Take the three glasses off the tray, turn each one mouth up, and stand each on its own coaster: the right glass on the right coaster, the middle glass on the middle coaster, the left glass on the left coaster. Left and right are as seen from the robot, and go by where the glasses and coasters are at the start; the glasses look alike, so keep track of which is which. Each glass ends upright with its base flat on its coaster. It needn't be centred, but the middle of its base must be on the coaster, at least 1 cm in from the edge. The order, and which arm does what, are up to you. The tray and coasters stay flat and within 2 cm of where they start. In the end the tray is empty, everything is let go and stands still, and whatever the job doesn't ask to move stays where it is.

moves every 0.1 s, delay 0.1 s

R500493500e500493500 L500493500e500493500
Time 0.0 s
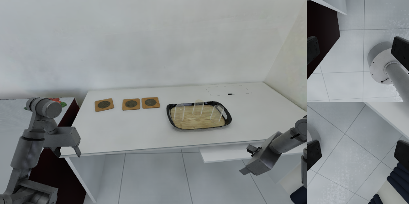C537 R603650339498597523576486563094e635636290 L394662356503600501600497501094e387634300 E500537

R499486499e499486500 L502489497e502487499
R499484500e499482496 L502487498e502482497
R499482500e499480496 L503484497e502480497
R499482499e499482499 L503484497e502482498
R499482499e499483500 L502485497e502483499
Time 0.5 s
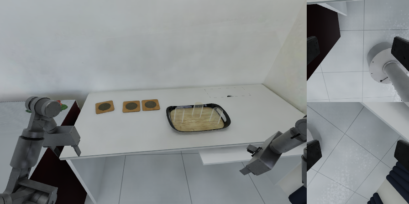C537 R604653336498597523577487562094e635639287 L394664356503600502600497501094e387637301 E500537

R498483500e498482496 L502486498e502482497
R499482499e499481496 L503485497e502480497
R499482499e499482498 L503485497e502482498
R499482500e499482500 L502485497e501483499
R499482500e500482500 L502485497e501483499
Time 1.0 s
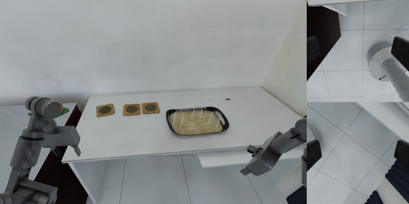C537 R603653338499597523577486563094e634639290 L393664357503600502600497502094e386637301 E500537

R499483500e499482496 L503486498e502482497
R499482499e499481496 L503485497e502480497
R499482499e499482498 L503485497e502482498
R498483499e499483499 L502485497e502483499
R498483499e500483500 L502485497e502483499
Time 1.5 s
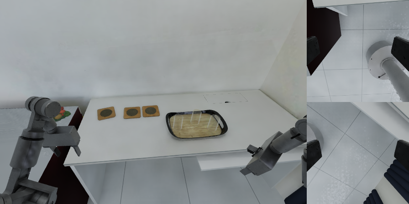C537 R600657336499597523577487562094e631643287 L390668356503600502600497501094e383641300 E500537

R499485500e499484496 L503488498e502484497
R499490500e499489497 L503494498e502489497
R499497499e499497499 L502500497e502497499
Re499500500 L502502497e502500499
Re499500500 L503502497e502500499
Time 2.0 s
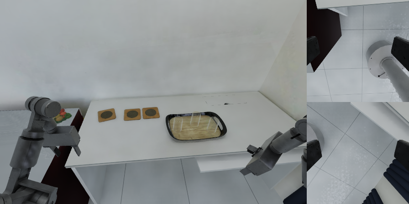C537 R605654337499597523577486563094e637640288 L395664356503600502600497501094e388638300 E500537

Re499499501 L503502497e502500499
L502502497
L501501498
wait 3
B504498500
B509496499
B514495500
B517494500
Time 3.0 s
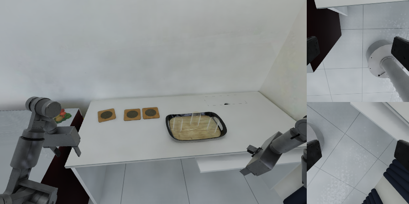C537 R606654337499597523577486563094e637640289 L396665356503600502600497501094e388638301 E500537

B518493500
B518493500
B517493500
B517493500
B517493500
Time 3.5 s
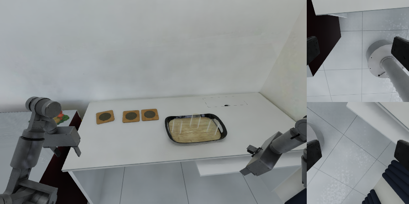C537 R605651337499597523578486562094e635637288 L395661359503600502600497499094e387635303 E500537

B518493500
B518493500
B518492500
B518492500
B518492500
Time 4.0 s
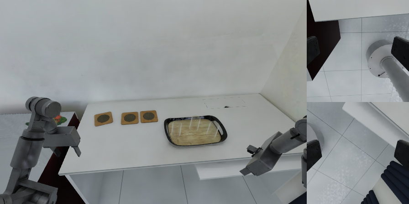C537 R605654337498597523576486563094e637640288 L396665355503600502600497501094e388638299 E500537

B518493500
B518493500
B518493500
B517493500
B517493500
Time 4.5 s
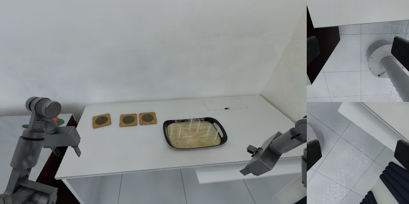C537 R605653340499597523577486563094e637639291 L396664359503600502600497501094e388637303 E500537

B517493500
B518493500
B518493500
B518493500
B518493500
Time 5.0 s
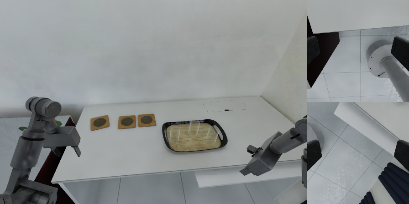C537 R600654338499597523577486562094e631640288 L390665358503600502600497500094e383638302 E500537

B518493500
B518493500
B518493500
B517493500
B517493500
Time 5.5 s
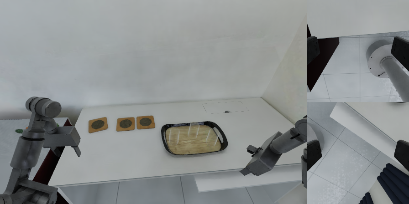C537 R604654339498597523576486563094e636640291 L395664357503600502600497501094e388638301 E500537

B517492500
B518492500
B518492500
B518493500
B518493500
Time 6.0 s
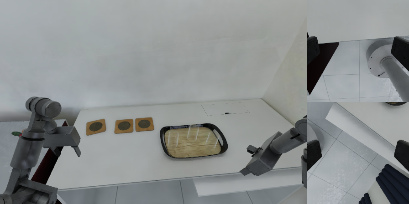C536 R605652339499597523576486563094e637638290 L396663357503600502600497501094e388636301 E500537

B518493500
B518493500
B518493500
B517493500
B517493500
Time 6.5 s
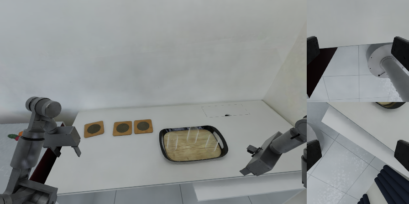C537 R606655337498597523576486563094e637641288 L396666354503600502600497502094e389639298 E500537

B517493500
B518493500
B518493500
B518493500
B518493500
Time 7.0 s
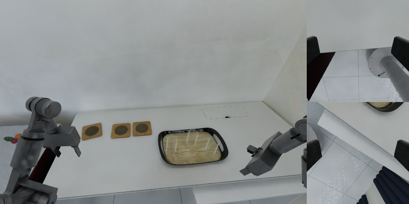C537 R603652339499597523577486563094e634638290 L393663359503600502600497501094e386636303 E500537

B517493500
B517493500
B517493500
B518493500
B518492500
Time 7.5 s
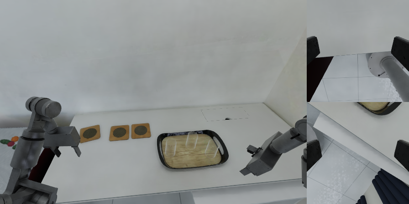C537 R605653336499597523577486562094e636639287 L396664357503600502600497500094e388637301 E500537

B518492500
B518492500
B518493500
B518493500
B518493500
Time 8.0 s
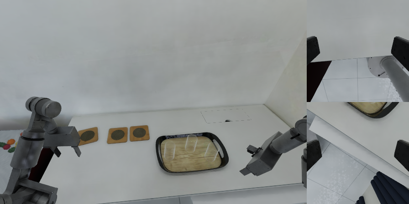C537 R605653339499597523576486563094e637639290 L395664357503600502600497501094e388637302 E500537

B517493500
B517493500
B517493500
B518493500
B518493500
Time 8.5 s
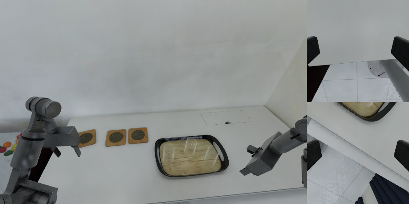C537 R605652340498597523575486564094e637638292 L395663355503600502600497503094e389636299 E500537

B518493500
B518493500
B518493500
B518493500
B517493500
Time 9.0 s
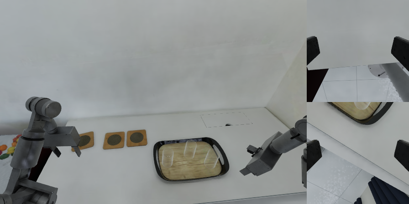C537 R606654339499597523577486563094e637640291 L396665358503600502600497501094e389638302 E500537

B517493500
B517493500
B518493500
B518492500
B518492500
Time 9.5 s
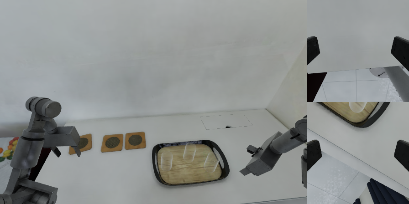C538 R604655338499597523577486562094e634641288 L394666359503600502600497500094e386639303 E500537

B518492500
B518493500
B518493500
B518493500
B517493500
